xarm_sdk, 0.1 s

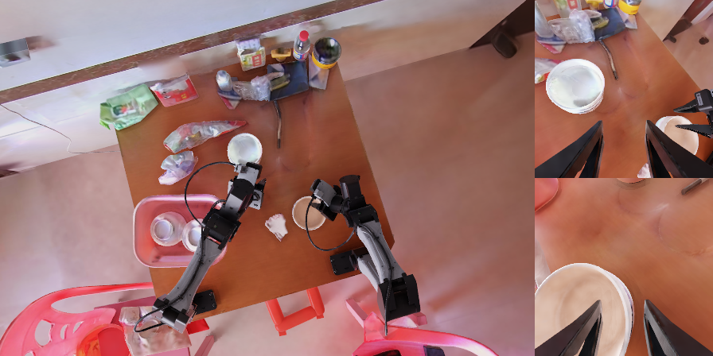R 238 -213 78, 33 55 -77, 69 -69 -20, 43. L 342 -40 239, 44 -50 -75, -55 -81 22, 44. Camera 255 -58 1461, 7 -1 -100, -27 -96 -1
right.set_servo_cartesian([237.7, -212.7, 77.9, -165.1, -37.7, 35.8])
right.set_gripper_position(373)
left.set_servo_cartesian([342.2, -40.1, 239.0, 163.8, -38.7, -23.8])
left.set_gripper_position(378)

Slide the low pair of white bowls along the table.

right.set_servo_cartesian([238.1, -216.4, 72.4, -164.7, -36.0, 34.2])
right.set_gripper_position(332)
left.set_gripper_position(370)
